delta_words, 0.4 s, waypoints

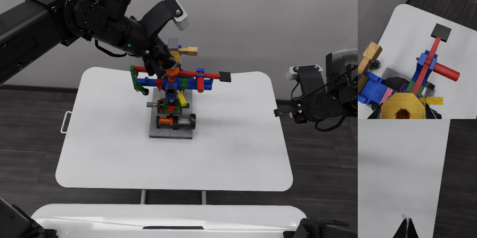R 310 510 303, -5 92 38, 99 0 14, 0. L -6 386 368, 65 71 27, 40 -2 -92, 38. Camera 700, 3 88 48, 100 -3 0

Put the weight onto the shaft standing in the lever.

R right 0 open 1 L down 14 away 1 tipaway 0 close 38
